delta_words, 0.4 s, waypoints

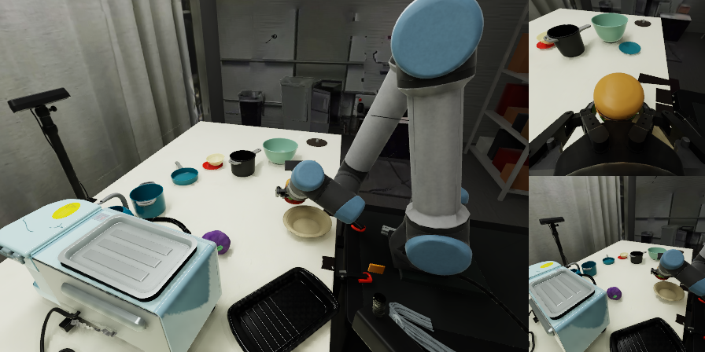R 109 533 767, 0 71 71, 100 -1 0, 75. Camera 608, 0 51 86, 100 0 0

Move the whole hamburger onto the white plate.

R right 28 down 3 near 83 tipaway 1 ccw 6 close 40
